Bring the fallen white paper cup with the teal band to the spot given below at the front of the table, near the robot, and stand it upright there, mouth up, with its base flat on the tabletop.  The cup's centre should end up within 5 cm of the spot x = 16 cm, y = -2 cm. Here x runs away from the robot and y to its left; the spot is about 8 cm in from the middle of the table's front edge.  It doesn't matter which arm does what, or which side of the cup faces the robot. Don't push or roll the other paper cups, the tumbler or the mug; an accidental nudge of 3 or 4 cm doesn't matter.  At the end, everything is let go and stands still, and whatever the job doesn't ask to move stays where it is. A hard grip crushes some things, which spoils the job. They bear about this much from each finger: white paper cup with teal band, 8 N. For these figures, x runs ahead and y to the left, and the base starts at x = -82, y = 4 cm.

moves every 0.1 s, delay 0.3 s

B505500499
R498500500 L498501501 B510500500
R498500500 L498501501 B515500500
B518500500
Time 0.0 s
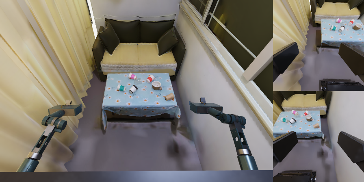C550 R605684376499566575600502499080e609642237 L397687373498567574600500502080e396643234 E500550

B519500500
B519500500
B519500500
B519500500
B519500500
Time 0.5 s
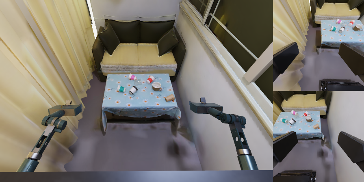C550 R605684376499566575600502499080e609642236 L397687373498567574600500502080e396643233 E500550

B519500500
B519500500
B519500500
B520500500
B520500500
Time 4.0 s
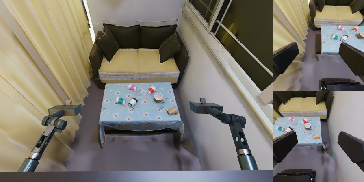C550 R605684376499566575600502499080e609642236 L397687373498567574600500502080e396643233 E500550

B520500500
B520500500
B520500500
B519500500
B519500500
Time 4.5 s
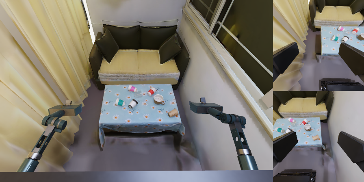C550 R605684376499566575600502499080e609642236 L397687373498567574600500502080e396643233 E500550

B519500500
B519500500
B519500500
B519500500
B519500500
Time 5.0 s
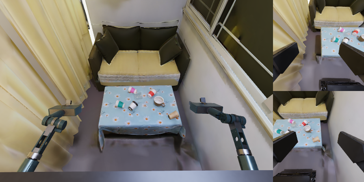C550 R605684376499566575600502499080e609642236 L397687373498567574600500502080e396643233 E500550

B519500500
B519500500
B519500500
B519500500
B519500500
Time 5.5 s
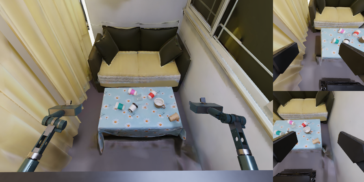C550 R605684376499566575600502499080e609642236 L397687373498567574600500502080e396643233 E500550

B520500500
B520500500
B520500500
B519500500
B519500500
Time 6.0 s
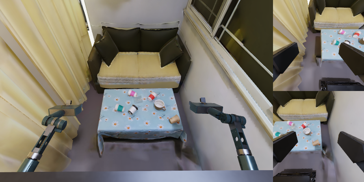C550 R605684376499566575600502499080e609642236 L397687373498567574600500502080e396643233 E500550

B519500500
B519500500
B519500500
B519500500
B519500500
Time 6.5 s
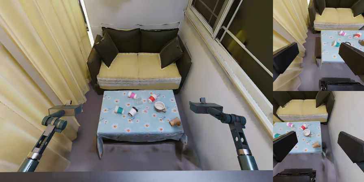C550 R605684376499566575600502499080e609642236 L397687373498567574600500502080e396643233 E500550

B519500500
B519500500
B519500500
B519500500
B519500500
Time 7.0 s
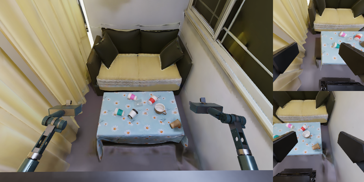C550 R605684376499566575600502499080e609642236 L397687373498567574600500502080e396643233 E500550

B520500500
B520500500
B520500500
B519500500
B519500500
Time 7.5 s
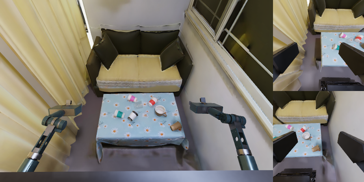C550 R605684376499566575600502499080e609642236 L397687373498567574600500502080e396643233 E500550

B519500500
B519500500
B519500500
B519500500
B519500500
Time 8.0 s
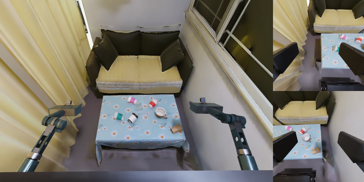C550 R605684376499566575600502499080e609642236 L397687373498567574600500502080e396643233 E500550

B519500500
B519500500
B519500500
B519500500
B519500500
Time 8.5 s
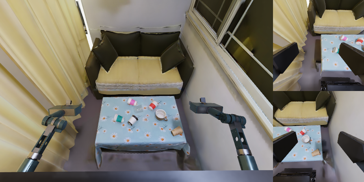C550 R605684376499566575600502499080e609642236 L397687373498567574600500502080e396643233 E500550

B520500500
B520500500
B520500500
B519500500
B519500500
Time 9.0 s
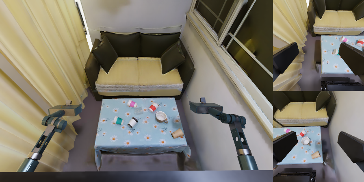C550 R605684376499566575600502499080e609642236 L397687373498567574600500502080e396643233 E500550

B519500500
B519500500
B519500500
B519500500
B519500500
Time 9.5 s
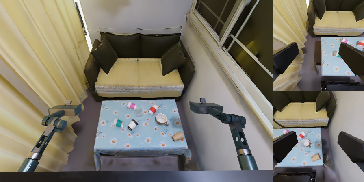C550 R605684376499566575600502499080e609642236 L397687373498567574600500502080e396643233 E500550

B519500500
B519500500
B519500500
B519500500
B519500500
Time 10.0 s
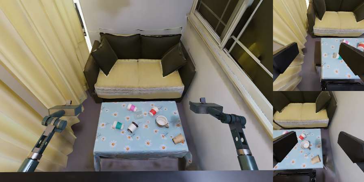C550 R605684376499566575600502499080e609642236 L397687373498567574600500502080e396643233 E500550

B520500500
B520500500
B520500500
B519500500
B519500500
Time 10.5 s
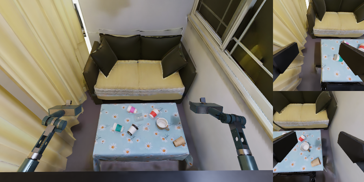C550 R605684376499566575600502499080e609642236 L397687373498567574600500502080e396643233 E500550

B519500500
B519500500
B519500500
B519500500
B519500500
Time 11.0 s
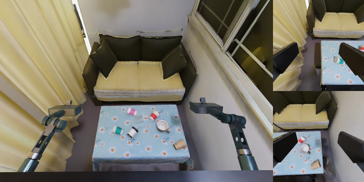C550 R605684376499566575600502499080e609642236 L397687373498567574600500502080e396643233 E500550

B519500500
B514500500
B509500500
B505500500
hold
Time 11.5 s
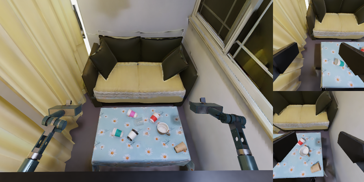C550 R605684376499566575600502499080e609642235 L397687373498567574600500502080e396643232 E500550

hold
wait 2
R500508500e500507500 L500507500e500507500
R500514500e500514500 L500514500e500514500
R500518499e500518500 L500518500e500518500
R500518500e500518500 L500518500e500518500
